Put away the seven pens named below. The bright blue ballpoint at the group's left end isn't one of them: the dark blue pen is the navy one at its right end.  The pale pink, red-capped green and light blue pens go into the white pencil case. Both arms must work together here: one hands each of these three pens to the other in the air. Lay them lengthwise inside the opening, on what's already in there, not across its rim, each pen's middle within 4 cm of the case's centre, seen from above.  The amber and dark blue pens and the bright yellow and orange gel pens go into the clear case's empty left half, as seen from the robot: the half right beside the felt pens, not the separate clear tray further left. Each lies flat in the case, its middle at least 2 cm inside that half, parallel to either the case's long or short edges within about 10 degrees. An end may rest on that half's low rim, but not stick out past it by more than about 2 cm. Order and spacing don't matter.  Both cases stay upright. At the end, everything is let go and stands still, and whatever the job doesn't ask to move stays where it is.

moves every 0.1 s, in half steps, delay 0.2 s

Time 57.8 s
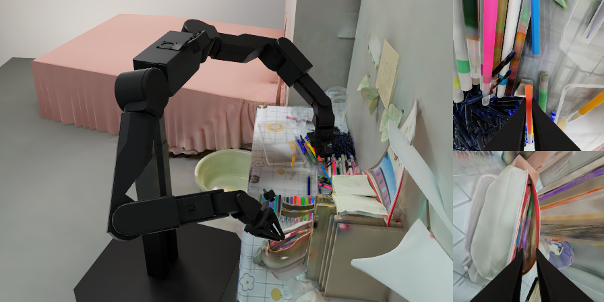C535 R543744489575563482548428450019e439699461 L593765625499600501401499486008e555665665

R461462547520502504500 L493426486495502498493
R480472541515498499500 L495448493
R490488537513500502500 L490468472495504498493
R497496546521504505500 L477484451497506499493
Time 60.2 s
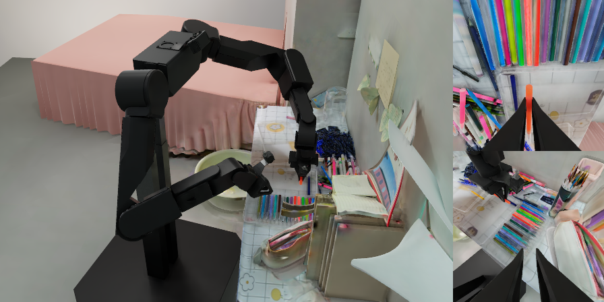C535 R536731529566568533545500411019e438714474 L568755573499600497401500517008e562667641

R492506526535508509500 L501510502
R493504528537506508500
R495504523537508508500 L504498501
R493506522535510509500 L504496499
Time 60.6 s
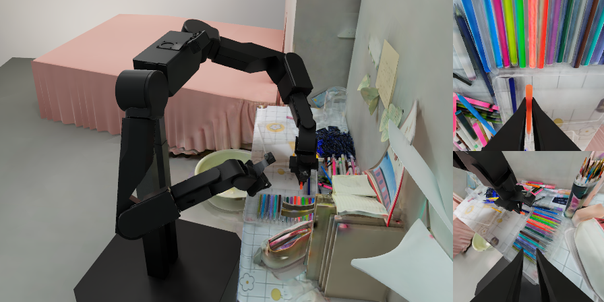C535 R535729537564559550541529413019e436719480 L569760574499600498401500515008e561670640

R491506524535508509500 L504496499
R492504526537506508500 L504496501
R495504523537508508500 L504496499
R493506523537508510500 L504496501
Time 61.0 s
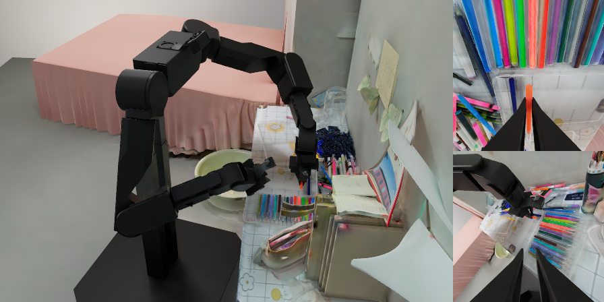C535 R535728542564549560536550421019e434722485 L569760574499600498401500515008e561670640

R492506526537508510500 L504496501
R493506523537508508500 L504498499
R493506522535508509500 L504496501
R493510511520506508500 L504496499
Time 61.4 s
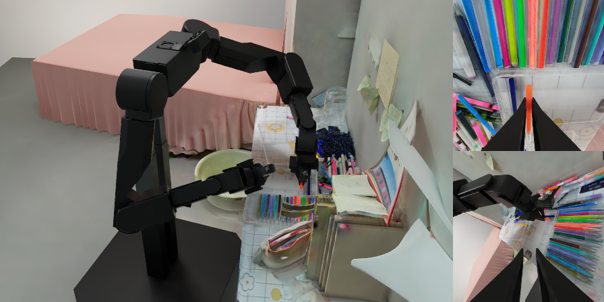C535 R534727549564533569529573438019e430726493 L569760574499600498401500515008e561670640

R494506508516504505500 L504496499
R494502508520504504500 L504496499
R494508513522506507500 L504496499
R493510509517504507500 L504496501
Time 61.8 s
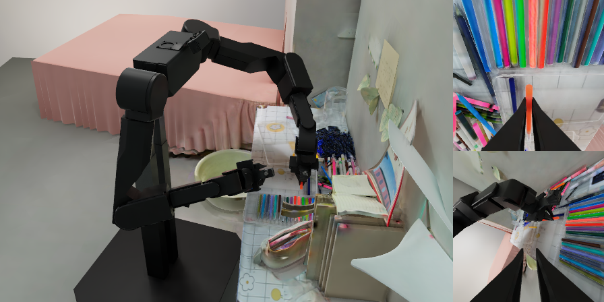C535 R534726552565525572526582449019e429729498 L569760574499600498401500515008e561670640

R494504508516504505500
R496506506517504507500
R494506508516504505500
R494508502508504504500e486506522
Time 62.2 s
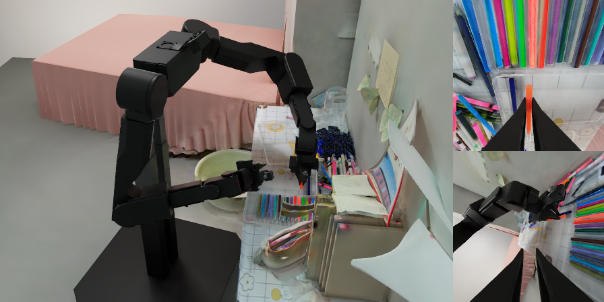C535 R534726555566516573523589460019e427730503 L569760574499600498401500515008e561670640

R493508498
R495504498
R495506498
R495504498
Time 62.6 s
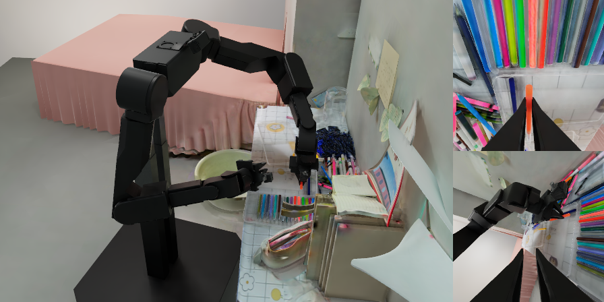C535 R534726556567513573521591465019e426731506 L569760574499600498401500515008e561670640

R495506498
R495504498
R495506498
R495504498
R495506498
R495504498
R495506498
R495506498
R495506498
R495506498
R495506498
R495504498
R497502499
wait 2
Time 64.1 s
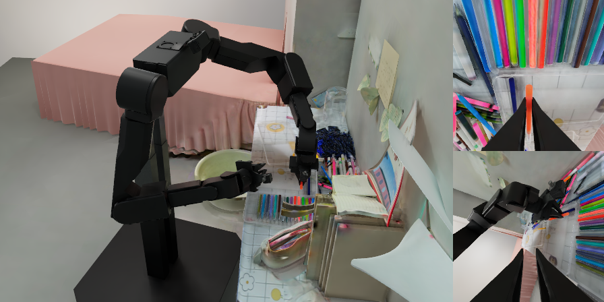C535 R534726556567513573520591465019e425731506 L569760574499600498401500515008e561670640

L500512500
L500520500
L501520504
L494522502
L489526499
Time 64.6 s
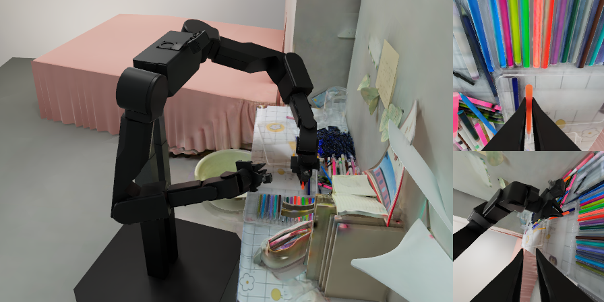C535 R533726556567513573520591465019e425731506 L571761574500600497401501515008e561670640

L487526498
L486526496
L489526498
L487526498
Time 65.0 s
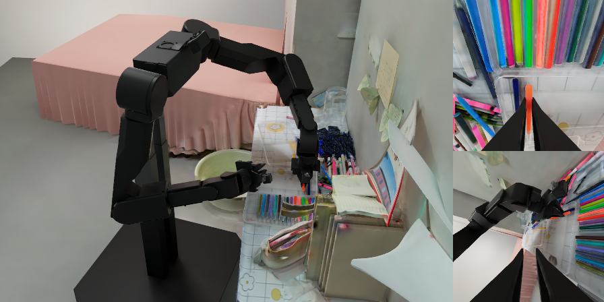C535 R533726556567513573520591465019e425731506 L572763574501600497401501514008e561671639

L487520500503500501517
L489514498501502502517
L488512496501502502514
L489512498
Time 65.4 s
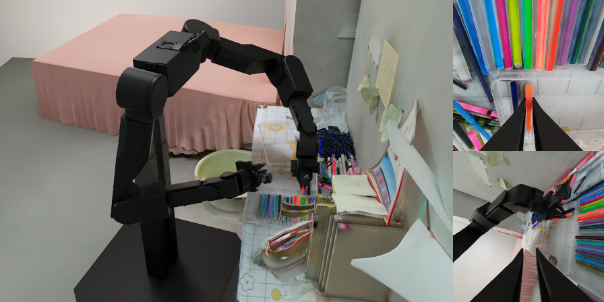C535 R533727556567513573520591465019e425731506 L571765574500600497401501514015e560672638

L489512498
L487512498
L487512498
L487512498
L486512496
L487512498
L490508497
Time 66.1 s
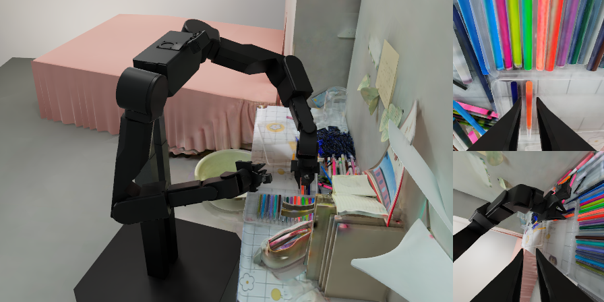C535 R533727556567513573520591465019e425731506 L571765574500600497401501514023e560672638

L493506498
L493506498
L492506496
L492506496
L492506496
L492506496
L492506496
L493506498
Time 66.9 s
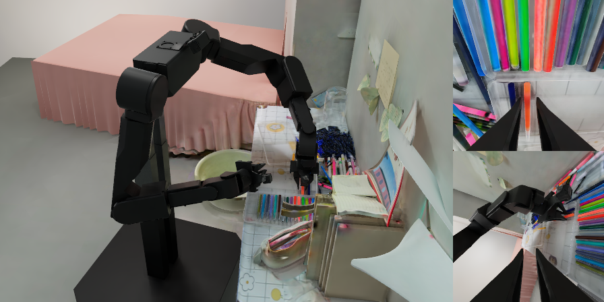C535 R533727556567513573520591465019e425731506 L571766574500600497401500515023e560672638

L496504501
hold
hold
hold
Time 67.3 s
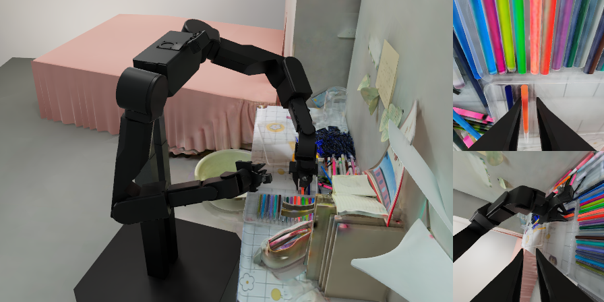C535 R533727556567513573520591465019e425731506 L570766574499600497401500515023e560673638

L508490497
L514480493
L516462492
L516444490
L513436508497498499494
L509434526496496499494
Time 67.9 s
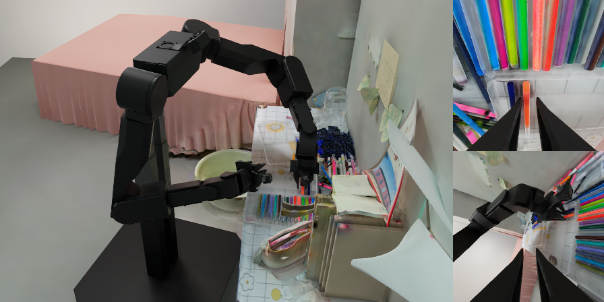C535 R533727556567513573520591465019e425731506 L570764574499600500401499515023e561671638

L518456564497490499500
L523474579497486499500
L519484580498486501500
L513486549498492501500
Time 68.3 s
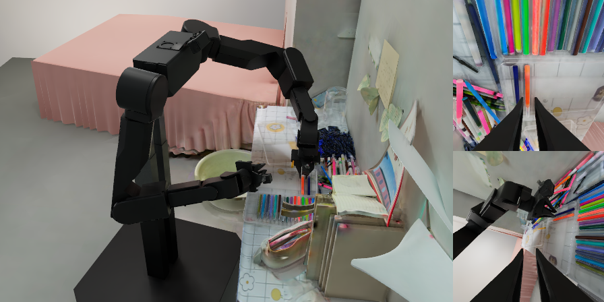C535 R533727556567513573520591465019e425731506 L572756580500600499401500513017e561666645

L515486550497492499500
L516484558497490499500
L520484584500486500500
L519486561499490498500
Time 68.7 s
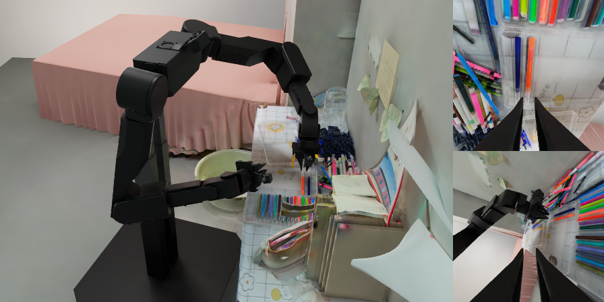C535 R533727556567513573520591465019e425731506 L573755590499600499400499507017e559664655

L518484553497492499500
L516484558497492499500
L523482581499486498500
L521484562499488498500
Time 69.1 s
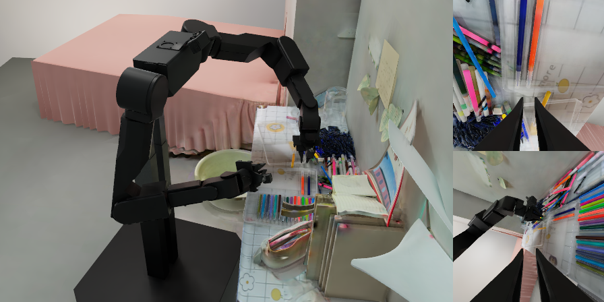C535 R533727556567513573520591465019e425731506 L575755601499600499400499502017e557662663

L520484557499490496500
L519484561499490496500
L523484585501486497500
L520484565499490498500
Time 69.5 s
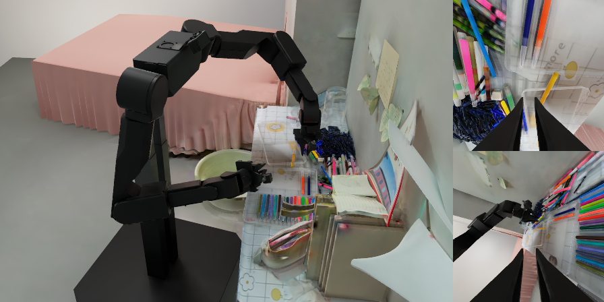C535 R533727556567513573520591465019e425731506 L577754612499600499400499496017e554660670

L522484558499490498500
L525484566499488496500
L529484590501484496500
L525486572503488497500
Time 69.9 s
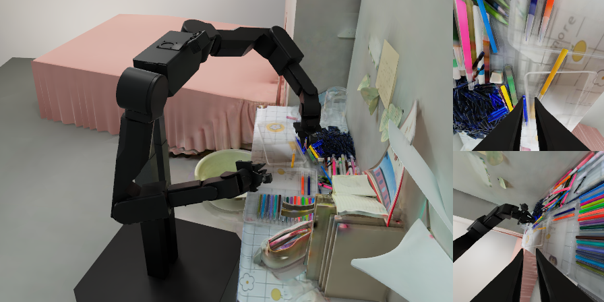C535 R533727556567513573520591465019e425731506 L579753624498600498400498491017e550657678

L524486564501488497500
L523486566499488496500
L527484590501484496500
L523486574503486497500
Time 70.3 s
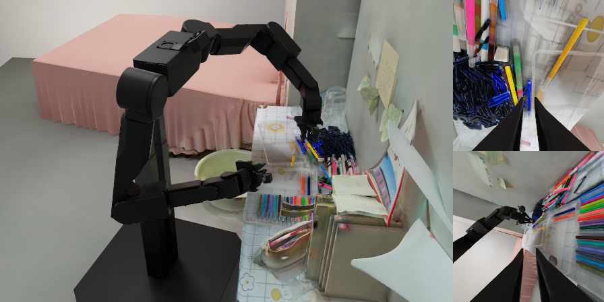C535 R533727556567513573520591465019e425731506 L581752634498600499401498486017e547655683

L525486566502488495500
L522486564499490496500
L520486571501486497500
L518498564503486497500
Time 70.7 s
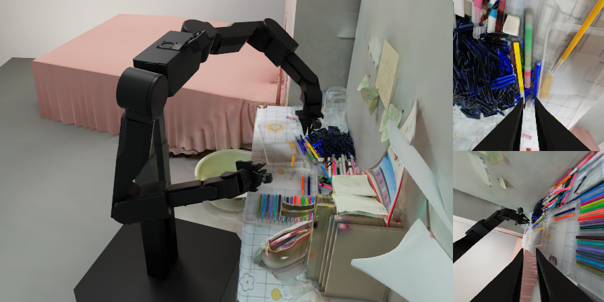C535 R533727556567513573520591465019e425731506 L584751645499600499402499480017e543653688

L511512538499492498500
L502522525
L496530518
L494520513
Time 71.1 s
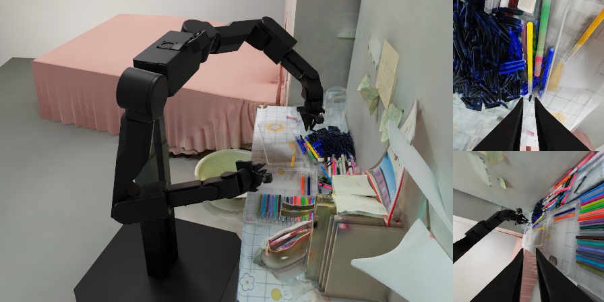C535 R533727556567513573520591465019e425731506 L587752655500600498403500475017e541653690

L499514504
L502514499
L499518498
L498518501
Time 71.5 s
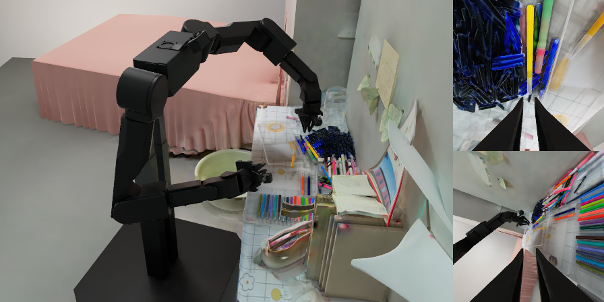C535 R533727556567513573520591465019e425731506 L585756657500600499404500474017e541654690

L498512501
L499512503
L500514500
L500514500
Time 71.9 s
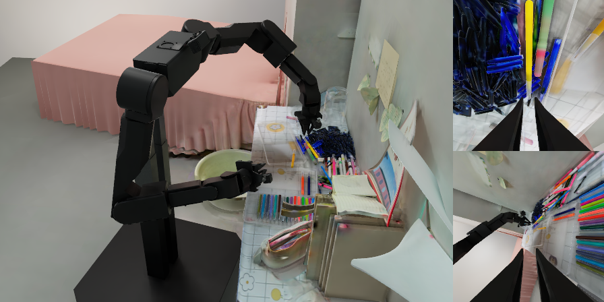C535 R533727556567513573520591465019e425731506 L585759657500600499404499474017e542656689

L500508500
hold
hold
hold
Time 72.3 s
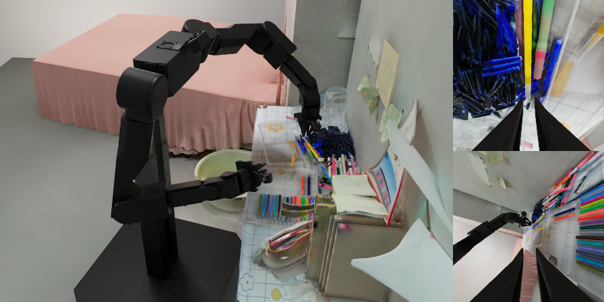C535 R533727556567513573520591465019e425731506 L585760657500600499404499474017e543657688

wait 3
L499506503
L498510507
L498510505
L499510503
L500512500
L500516500
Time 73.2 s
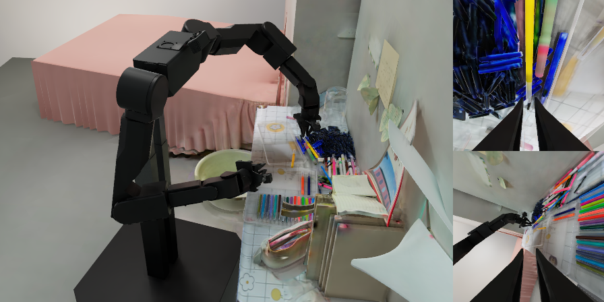C535 R533727556567513573520591465019e425731506 L585762658500600499404500473017e543657688

L500516500
L501514497
L501514497
L501508497
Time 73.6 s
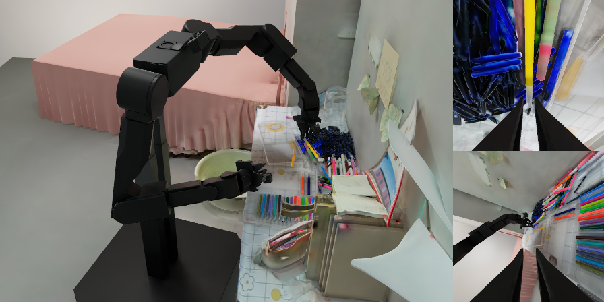C535 R533727556567513573520591465019e425731506 L585765658500600499404499473017e543659687

L500504500
L500502500500502500483
L500502500502502499483
L500500500500500500493
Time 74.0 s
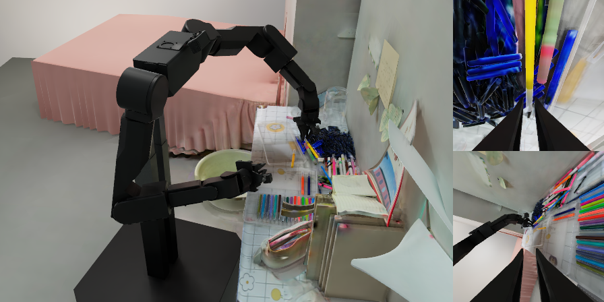C535 R533727556567513573520591465019e425731506 L585766658500600499404499473017e544660686

L500500500500500500493
L500500500500500500493
hold
L508490504
L516482505
L519464506
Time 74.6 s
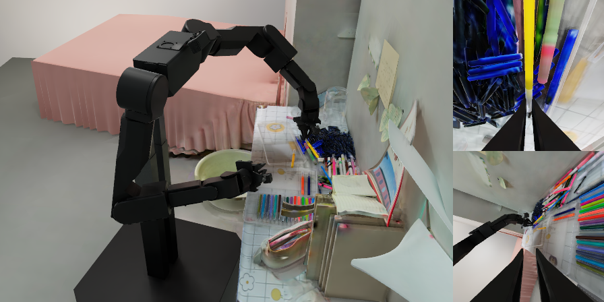C535 R533727556567513573520591465019e425731506 L585766658500600499403500474007e544660686

L519450500
L509434490
L498426488497500497493
L488444466495506498493
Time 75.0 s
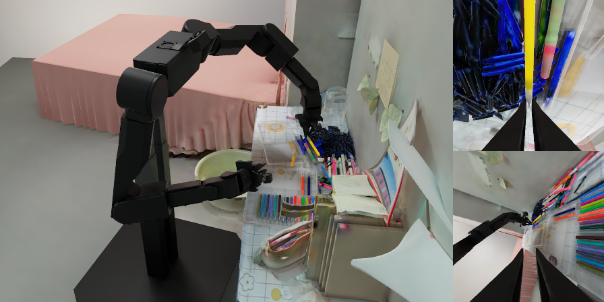C535 R533727556567513573520591465019e425731506 L586761658499600501403499475007e544658687

L484466436493512498493
L480480431494512500493
L482482424493514498493
L483484413490516497493
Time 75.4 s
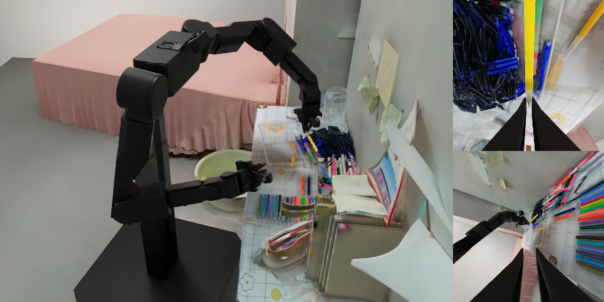C535 R533727556567513573520591465019e425731506 L584754655499600502402500478007e542654690

L480484403491518499493
L489484436494512500493
L489486438493512498493
L487484432495512498493
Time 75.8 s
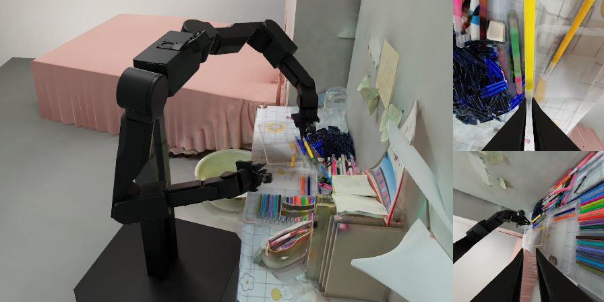C535 R533727556567513573520591465019e425731506 L579754641499600499401499487007e544655687

L478484410494518500493
L487486431493514498493
L489484436493510498493
L486484435495510498493
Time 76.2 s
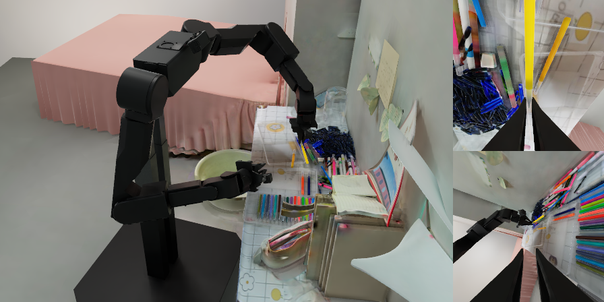C535 R533727556567513573520591465019e425731506 L575754630498600498400498495007e547656683

L477486415493518498493
L482486434494514500493
L486486439496512499493
L486488435496510499493
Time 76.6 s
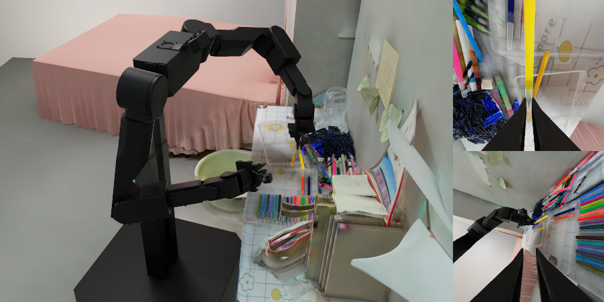C535 R533727556567513573520591465019e425731506 L572753619499600497400499502007e550658678

L478486417494516500493
L477490419494516500493
L482494434495512498493
L488496453496508499493
